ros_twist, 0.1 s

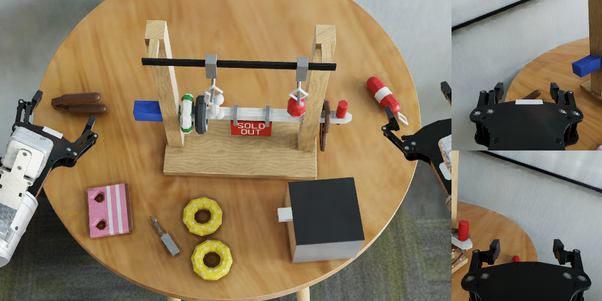R 590 -225 132, 95 29 -9, 30 -91 29, 70. L 586 251 114, 95 -24 -20, -29 -89 -34, 70. Camera 150 3 877, 45 3 -89, 2 -100 -2

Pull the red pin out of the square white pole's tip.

right_twist: {linear: {x: -0.028, y: 0.076, z: -0.007}, angular: {x: 0.41, y: -0.09, z: 0.42}}
right_gripper: {position: 0.030}
left_twist: {linear: {x: 0.000, y: 0.000, z: 0.000}, angular: {x: 0.00, y: 0.00, z: 0.00}}
left_gripper: {position: 0.070}
